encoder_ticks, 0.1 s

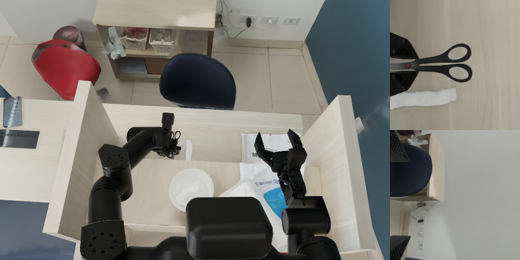R joints 21 -7 -4 -137 -9 34 8, 480 -214 403, 96 17 -24, 17 -99 -3, 103. L joints -58 17 -87 -37 102 40 20, 507 154 52, 19 -11 -98, -7 -99 9, 19. Camera -2 58 1432, 41 0 -91, 5 -100 2
2282,1963,2007,485,1947,2440,2134,103,1390,2238,1058,1623,3205,2501,2271,19

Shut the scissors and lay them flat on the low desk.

2282,1963,2007,485,1947,2440,2134,103,1399,2218,1049,1655,3195,2492,2252,0
